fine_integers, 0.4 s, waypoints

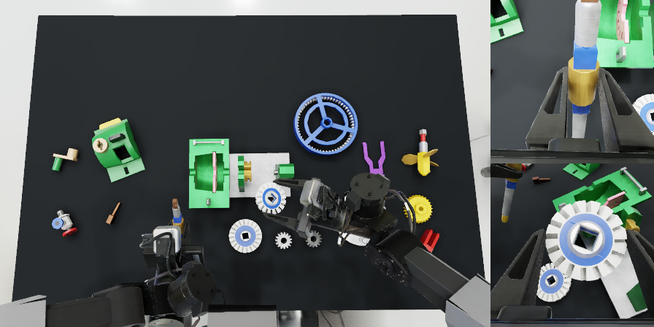R 343 -51 213, 25 91 -34, 92 -33 -21, 63. L 289 140 184, 76 5 -65, 1 -100 -6, 22. Camera 325 3 853, 14 0 -99, 0 -100 0
34332,-5146,21267,-17784,-10625,-10512,6342,28865,14033,18401,-28019,183,-12837,2186

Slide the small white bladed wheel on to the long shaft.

32649,-1399,24573,-16472,-10816,-10007,2211,28478,14220,19693,-27630,1941,-13859,0
